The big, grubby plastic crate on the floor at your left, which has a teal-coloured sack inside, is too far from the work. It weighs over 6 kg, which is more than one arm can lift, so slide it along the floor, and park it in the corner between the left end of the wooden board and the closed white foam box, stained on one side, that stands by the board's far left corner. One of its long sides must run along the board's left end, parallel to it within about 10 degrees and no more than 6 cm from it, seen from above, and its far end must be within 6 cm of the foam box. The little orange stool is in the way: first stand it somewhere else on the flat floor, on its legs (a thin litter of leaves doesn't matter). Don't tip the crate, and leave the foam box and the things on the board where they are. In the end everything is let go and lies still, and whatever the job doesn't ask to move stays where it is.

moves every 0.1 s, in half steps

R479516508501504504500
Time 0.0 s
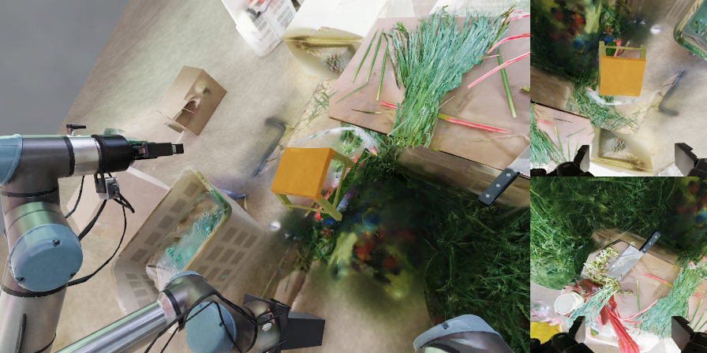C548 R553592296513587547404500527087 L378591347514586549404499528088

R457532516505508509500
R419562530507514517500
R387584541510520522500
R357608552512524530500
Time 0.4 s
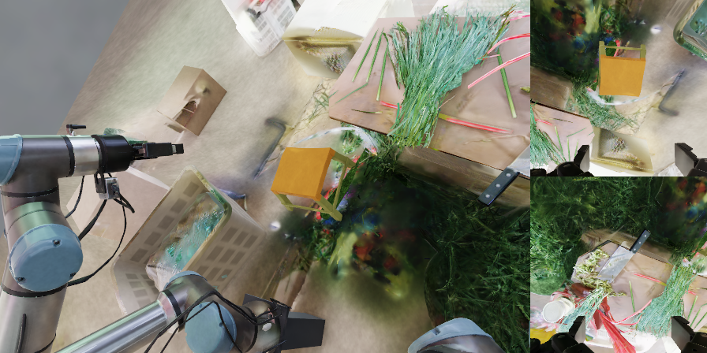C548 R545598299511587549406493532087 L378591347514586549404499528088

R336624559515528533500
R322634563516532537500
R313640566517532539500
R308642565517534539500
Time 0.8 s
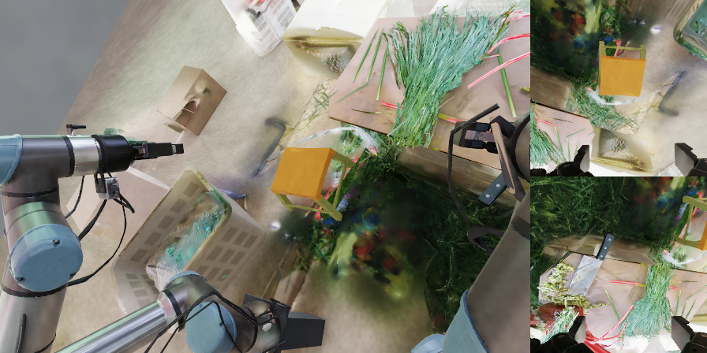C548 R525613307505584554412478543087 L378591347514586549404499528088

R306644565517534539500
R306646565517534539500
R304646566517534541500
R304646566517534541500
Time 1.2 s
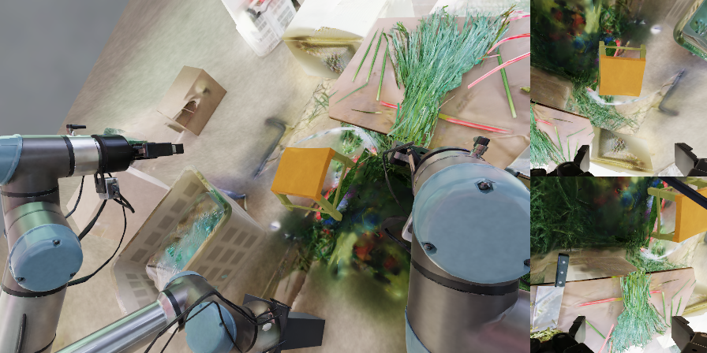C548 R503630316499581559424461552087 L378591347514586549404499528088

R304644564517534541500
R304644564517534541500
R305644561517534541500
R305646561517534541500
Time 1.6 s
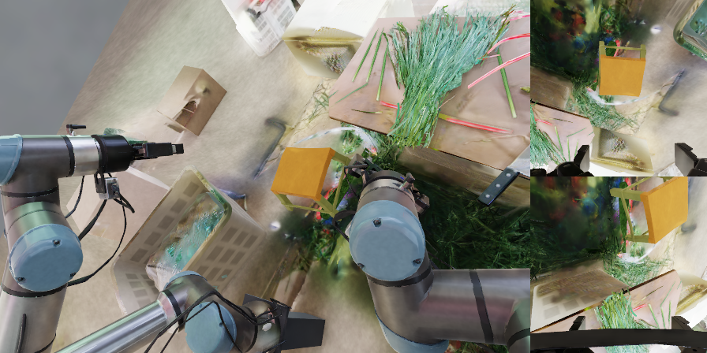C548 R480647324495576565440446559087 L378591347514586549404499528088

R305646561517534541500
R305646561519532538500
R305646561519532538500
R306646563519532538500
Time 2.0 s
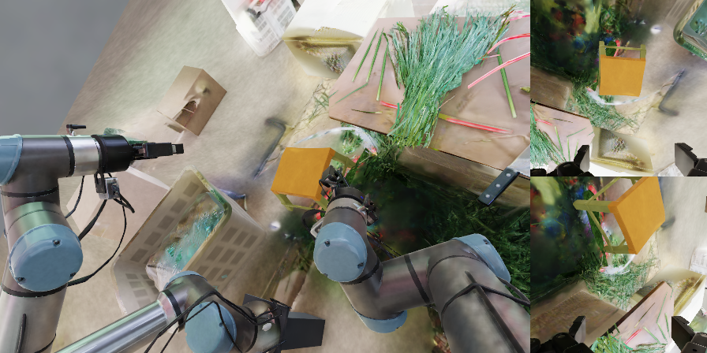C548 R457665333493570572458433561087 L378591347514586549404499528088

R306646563517534541500
R308650563521532540500
R312652562523532539500
R318656562530530535500
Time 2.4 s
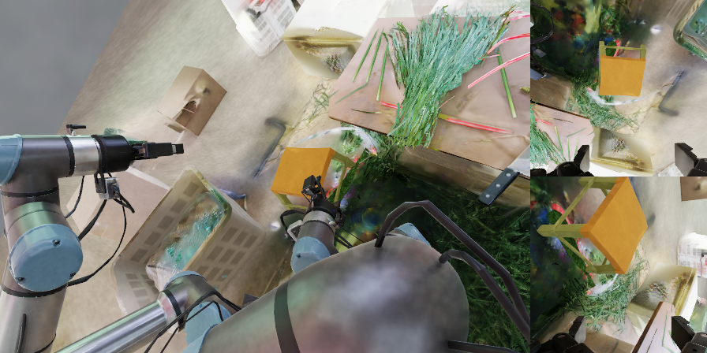C548 R434682341493562578478423560087 L378591347514586549404499528088

R322662561536528532500
R329668557544524525500
R337674555551522521500
R348678550560520515500
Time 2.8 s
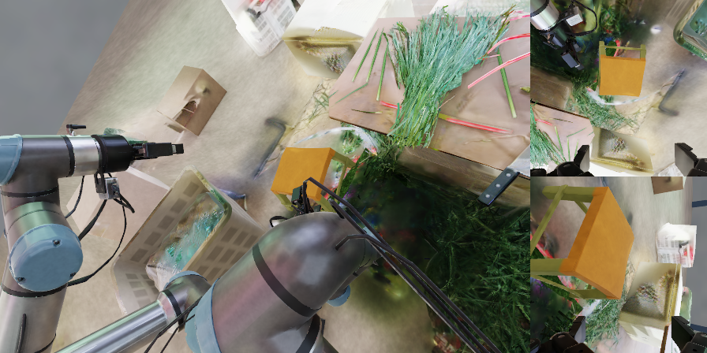C548 R413701349496547588493412546087 L378591347514586549404499528088

R357680545565518511500
R374670539564516507500
R387660533563516503500
R405640526554514502500
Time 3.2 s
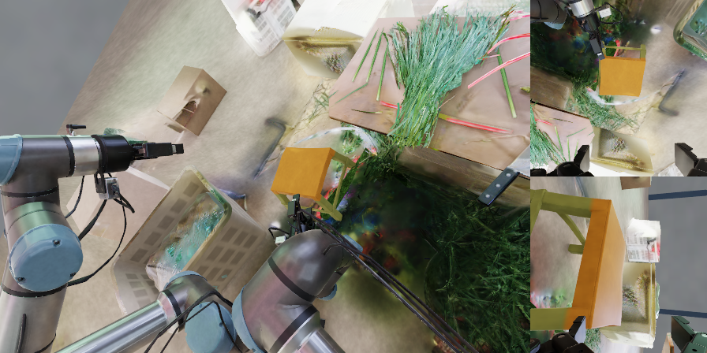C548 R397721356501521598499402522087 L378591347514586549404499528088

R420622520548512501500
R440596514538510502500
R453576511530508502500
R468552505521504501500
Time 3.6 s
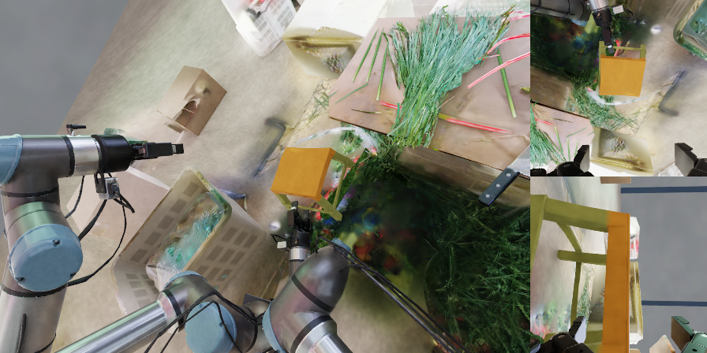C548 R388734359505504600500400504087 L378591347514586549404499528088

R482532501513502501500
R489518499506502500500
R496510499
R498504499
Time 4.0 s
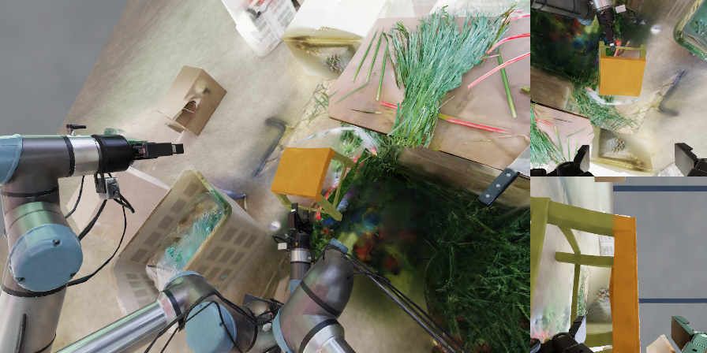C548 R387736359506500600500400500087 L378591347514586549404499528088

R498504499
hold
hold
hold
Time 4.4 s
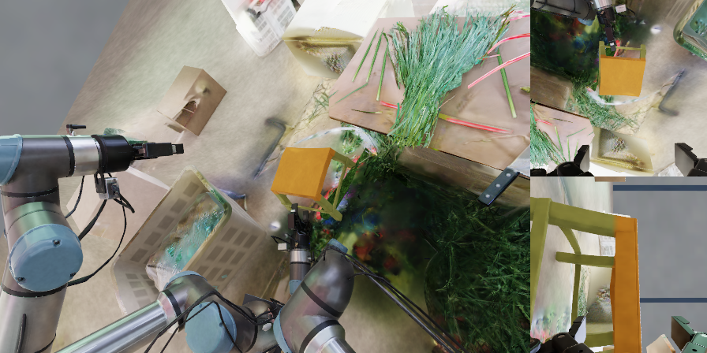C548 R386737359507500600500400500087 L378591347514586549404499528088

hold
hold
R501494520500498500482
R503490541500498500482
R505488565500498500482
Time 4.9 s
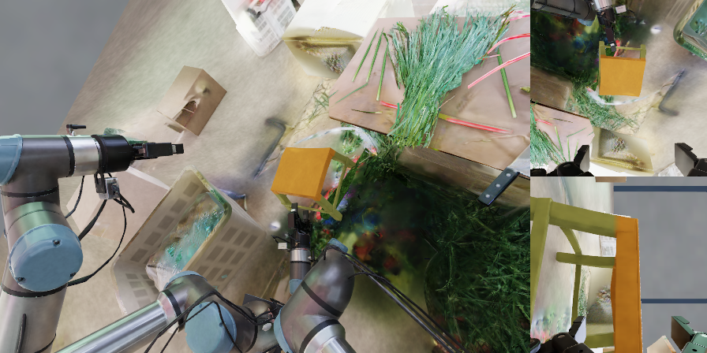C548 R386737360506500600500400501082 L378591347514586549404499528088

R506488583
R507490593500500500492
R508496597
R508498597
